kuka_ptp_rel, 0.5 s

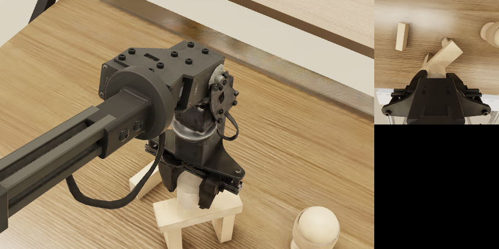R joints -1 -8 27 1 72 -5, 247 -9 118, -2 1 -100, 4 -100 -1, 29. Camera 3 -154 576, 53 32 -79, 53 -85 0

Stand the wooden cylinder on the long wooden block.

PTP_REL {A1 -0.13, A2 1.18, A3 -0.30, A4 0.03, A5 -0.86, A6 -0.11}
GRIP(0.0)
